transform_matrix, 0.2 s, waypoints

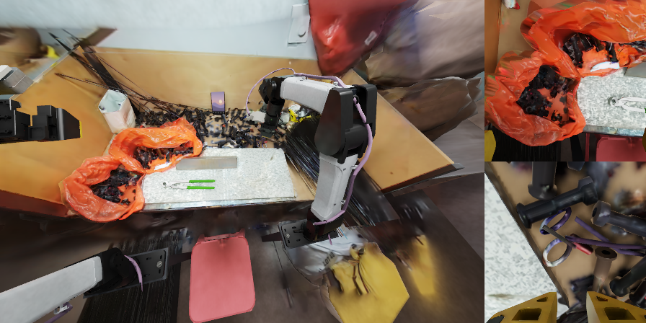R 429 -243 81, 9 -6 -99, 87 -47 11, 19. L 274 342 308, 46 0 -89, 1 -100 0, 94. Camera 8 -6 550, 51 -16 -85, -18 -98 8
right matrix: 0.479 0.873 0.092 0.429 0.878 -0.474 -0.064 -0.243 -0.012 0.112 -0.994 0.081; gripper: 0.019
left matrix: 0.890 0.005 0.456 0.274 0.006 -1.000 0.001 0.342 0.456 0.002 -0.890 0.308; gripper: 0.094

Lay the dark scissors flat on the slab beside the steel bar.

right matrix: 0.809 0.581 0.091 0.422 0.584 -0.811 -0.019 -0.245 0.063 0.069 -0.996 0.077; gripper: 0.018
left matrix: 0.890 0.005 0.456 0.274 0.005 -1.000 0.001 0.342 0.456 0.002 -0.890 0.308
